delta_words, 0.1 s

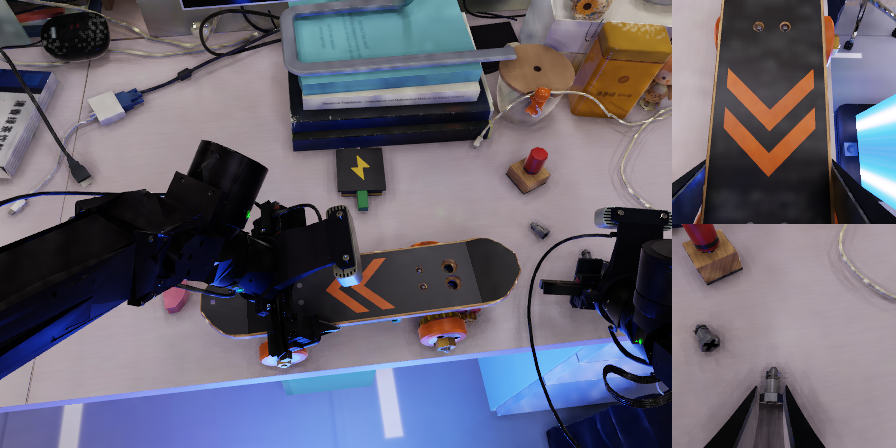R 319 592 276, 6 67 74, 100 -1 -7, 16. L -13 534 217, 63 77 8, 13 0 -99, 80. Camera 605, 0 87 49, 100 0 0

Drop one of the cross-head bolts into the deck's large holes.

R down 2 near 1 tipnear 1 close 16 L right 1 down 3 tipnear 1 tipright 1 close 41
